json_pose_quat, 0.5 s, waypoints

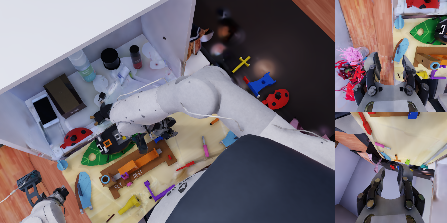R 321 -119 125, -34 -51 -79, 94 -20 -27, 34. L 365 351 142, 42 0 -91, 0 -100 0, 59. Camera 131 39 1150, 25 -17 -95, -57 -82 0
{"right": {"position": [0.321, -0.119, 0.125], "rotation": [0.083, 0.708, 0.629, -0.311], "gripper": 0.034}, "left": {"position": [0.365, 0.351, 0.142], "rotation": [0.000, 0.976, 0.001, 0.216], "gripper": 0.059}}

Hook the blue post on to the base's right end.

{"right": {"position": [0.330, -0.312, 0.112], "rotation": [0.143, 0.831, 0.488, -0.224], "gripper": 0.032}, "left": {"position": [0.365, 0.352, 0.142], "gripper": 0.060}}
